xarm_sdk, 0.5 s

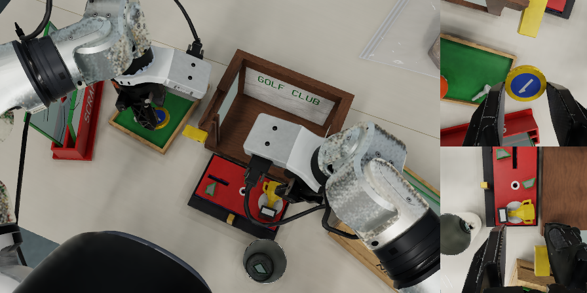R 282 -36 144, -1 34 -94, 100 4 0, 34. L 290 168 130, -12 -20 -97, -94 -30 17, 35. Camera 99 -34 681, 32 17 -93, 46 -89 0
right.set_servo_cartesian([281.5, -36.2, 143.5, -179.9, -19.6, 92.0])
right.set_gripper_position(347)
left.set_servo_cartesian([290.2, 168.5, 130.5, 170.0, -8.6, -70.7])
left.set_gripper_position(355)

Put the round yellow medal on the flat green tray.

right.set_servo_cartesian([289.9, 14.1, 76.3, -179.8, -15.1, 100.2])
right.set_gripper_position(353)
left.set_servo_cartesian([342.0, 217.0, 60.9, 180.6, -5.5, -32.0])
left.set_gripper_position(249)
